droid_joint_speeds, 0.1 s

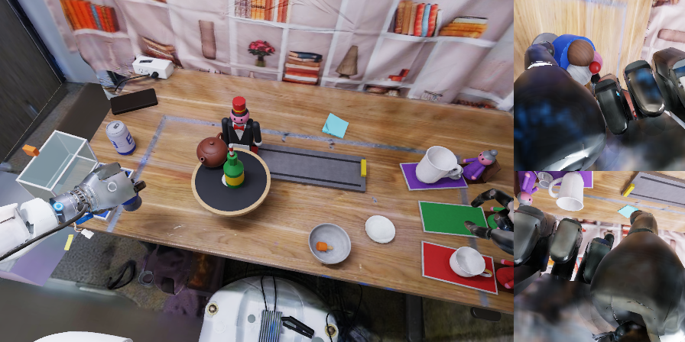R joints -117 -38 54 -136 -10 4 14, 391 -372 270, 43 64 -63, -90 35 -26, 34, tips 42 -145 239, 44 -189 238, 36 -145 142, 59 -145 137, 72 -151 118. L joints 109 42 -53 -130 82 -43 5, 363 424 181, 44 38 -81, 81 -55 18, 54, tips -49 142 227, -49 211 224, -21 160 127, 2 159 126, 18 171 111. Camera 30 28 884, 54 9 -84, 16 -99 0

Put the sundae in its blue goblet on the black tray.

[0.00, 0.00, 0.00, 0.00, 0.00, 0.00, 0.00, 0.62, 0.000, 0.000, 0.000, 0.000, 0.000, 0.000, 0.000, 0.000, 0.000, 0.000, 0.000, 0.000, 0.000, 0.000, 0.000, -0.04, 0.00, 0.18, -0.62, -0.33, 0.20, -0.67, 0.88, 0.000, 0.000, 0.000, 0.000, 0.000, 0.000, 0.000, 0.000, 0.000, 0.000, 0.000, 0.000, 0.000, 0.000, 0.000]
